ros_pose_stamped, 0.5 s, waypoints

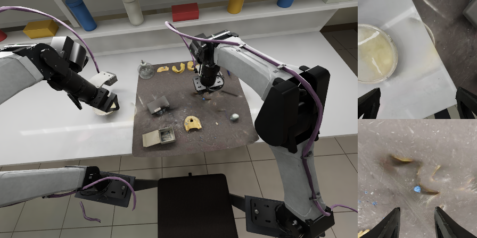R 418 -32 61, 9 1 -100, 37 -93 2, 35. L 274 331 138, 16 -5 -99, -28 -96 0, 79. Camera 55 -5 557, 41 12 -91, 15 -99 -7
right_pose: {position: {x: 0.4180, y: -0.0324, z: 0.0606}, orientation: {x: 0.980, y: 0.191, z: 0.047, w: 0.002}}
right_gripper: {position: 0.0351}
left_pose: {position: {x: 0.2740, y: 0.3306, z: 0.1379}, orientation: {x: 0.986, y: -0.140, z: 0.084, w: 0.013}}
left_gripper: {position: 0.0793}

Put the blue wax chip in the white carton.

right_pose: {position: {x: 0.4193, y: -0.0308, z: 0.0273}, orientation: {x: 0.979, y: 0.199, z: 0.036, w: -0.007}}
right_gripper: {position: 0.0350}
left_pose: {position: {x: 0.2739, y: 0.3305, z: 0.1378}, orientation: {x: 0.986, y: -0.141, z: 0.084, w: 0.013}}
left_gripper: {position: 0.0803}
